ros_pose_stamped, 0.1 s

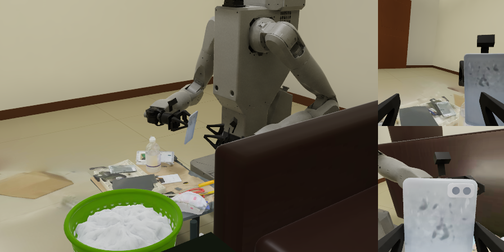R 344 9 286, -42 91 2, 90 42 -9, 74. L 334 135 277, 71 -62 33, -68 -72 10, 89. Camera 1364 1494 927, -53 -78 -34, -83 56 0
right_pose: {position: {x: 0.3438, y: 0.0090, z: 0.2864}, orientation: {x: -0.403, y: -0.573, z: -0.354, w: 0.620}}
right_gripper: {position: 0.0736}
left_pose: {position: {x: 0.3345, y: 0.1348, z: 0.2773}, orientation: {x: 0.551, y: -0.174, z: 0.747, w: 0.329}}
left_gripper: {position: 0.0888}

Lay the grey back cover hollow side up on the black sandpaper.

right_pose: {position: {x: 0.3498, y: 0.0067, z: 0.3212}, orientation: {x: -0.350, y: -0.534, z: -0.383, w: 0.667}}
right_gripper: {position: 0.0634}
left_pose: {position: {x: 0.3219, y: 0.1222, z: 0.2814}, orientation: {x: 0.509, y: -0.197, z: 0.756, w: 0.362}}
